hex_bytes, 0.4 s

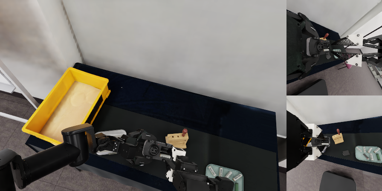R 105 839 235, -13 85 52, -23 48 -85, 29. L 50 865 271, 84 55 5, -23 43 -87, 76. Camera 1058, 0 84 53, 100 0 0

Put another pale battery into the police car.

A13538821A288B33CEA51800800800800800800916
